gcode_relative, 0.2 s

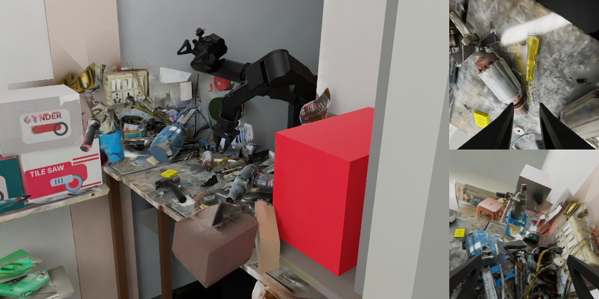R 344 -285 408, 94 3 -33, 14 -94 31, 100. L 378 48 86, 14 -22 -97, -52 82 -26, 30. Camera 1367 1558 740, -52 -78 -34, -83 55 0

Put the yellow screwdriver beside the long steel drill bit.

T1 G91 G1 X0.0 Y0.0 Z0.0 A0.0 B0.0 C0.0 S99.4
T2 G91 G1 X-8.2 Y-6.5 Z-8.8 A0.0 B0.3 C-1.3 S29.9
